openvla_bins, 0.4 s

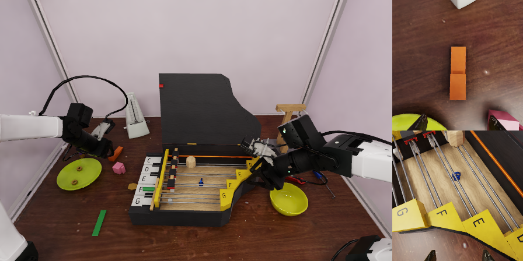R 162 132 608, -62 39 68, 46 -52 72, 44. L -354 83 808, 15 39 91, 96 17 -23, 61. Camera 630, -1 -78 -62

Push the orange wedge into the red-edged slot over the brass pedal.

125 135 128 128 132 125 120 128 128 128 128 128 128 162
